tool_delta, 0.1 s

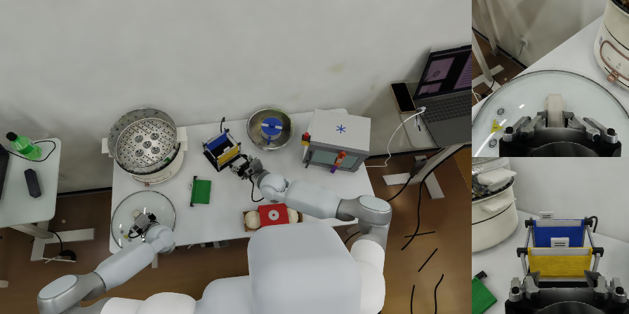R -32 1296 612, -48 57 67, 81 -1 59, 65. L -447 1352 368, -53 71 46, 66 1 75, 22. Camera 1409, -2 90 43, 100 2 0

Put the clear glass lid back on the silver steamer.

R500500500500500500501 L519497476500500499478
